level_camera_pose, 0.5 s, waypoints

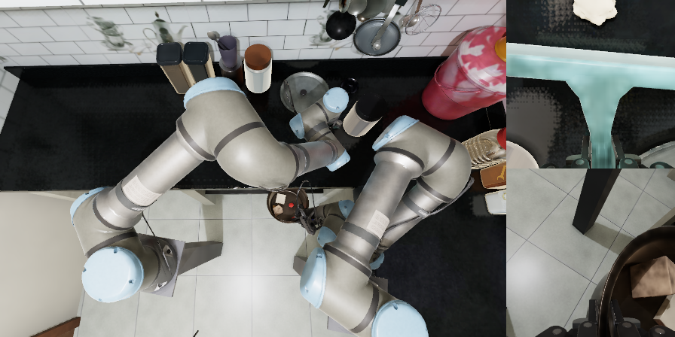R 163 1155 76, -55 83 -6, -49 -26 83, 12. L 274 955 474, 10 97 20, -90 1 43, 19. Camera 1021, -3 96 28, 100 3 0
R541789269445583494451474583012 L569739369510597520410501543019

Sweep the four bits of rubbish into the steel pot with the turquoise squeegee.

R541789269445583494451474583000 L569743369510597520410501543000
